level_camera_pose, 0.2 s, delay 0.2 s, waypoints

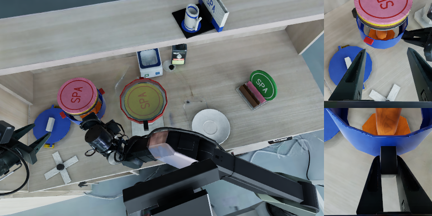R -231 715 213, -52 52 68, 80 2 60, 16. L -345 569 149, 38 50 78, 90 1 -44, 50. Camera 792, 0 93 36, 100 0 0
R442679303448552568580502560016 L414642287538550578590501456050

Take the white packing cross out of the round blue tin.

R443693302450555567580500560000 L414642287538549578590501456051
